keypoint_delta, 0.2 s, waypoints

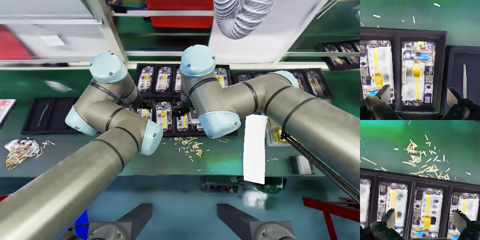R 43 568 235, 0 100 0, -99 0 -16, 87. L -171 600 276, 0 99 10, -100 0 -2, 87. Camera 699, 0 93 36, 100 0 0

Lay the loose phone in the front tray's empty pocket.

R500500500504500500495500499 L501465473495500479504500479
